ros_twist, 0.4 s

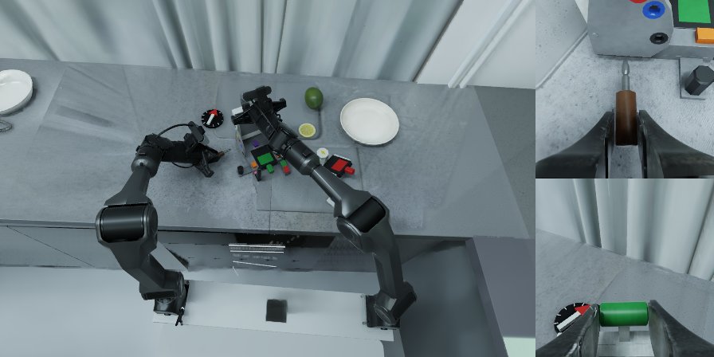R 497 114 184, 82 47 -31, 50 -87 0, 32. L 385 214 54, 40 -57 -72, -82 -58 0, 13. Camera -115 28 873, 47 2 -88, 6 -100 1

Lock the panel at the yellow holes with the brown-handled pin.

right_twist: {linear: {x: -0.061, y: -0.035, z: 0.000}, angular: {x: -0.12, y: 0.19, z: 0.01}}
right_gripper: {position: 0.000}
left_twist: {linear: {x: 0.044, y: -0.020, z: 0.067}, angular: {x: 0.00, y: 0.01, z: -0.19}}
left_gripper: {position: 0.000}
